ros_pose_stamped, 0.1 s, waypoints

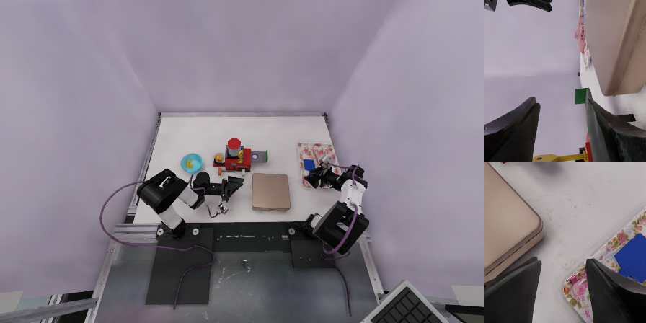R 243 -316 141, 66 65 -37, 70 -72 0, 42. L 200 13 123, -3 -100 -9, 4 9 -100, 48. Camera -164 14 945, 51 -1 -86, 0 -100 1
right_pose: {position: {x: 0.2434, y: -0.3162, z: 0.1413}, orientation: {x: -0.768, y: -0.311, z: -0.519, w: 0.212}}
right_gripper: {position: 0.0424}
left_pose: {position: {x: 0.1998, y: 0.0135, z: 0.1233}, orientation: {x: 0.024, y: 0.739, z: -0.673, w: 0.000}}
left_gripper: {position: 0.0477}

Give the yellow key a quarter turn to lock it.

right_pose: {position: {x: 0.2432, y: -0.3161, z: 0.1409}, orientation: {x: -0.767, y: -0.310, z: -0.518, w: 0.216}}
right_gripper: {position: 0.0425}
left_pose: {position: {x: 0.2082, y: 0.0281, z: 0.1478}, orientation: {x: -0.064, y: 0.725, z: -0.685, w: -0.035}}
left_gripper: {position: 0.0473}
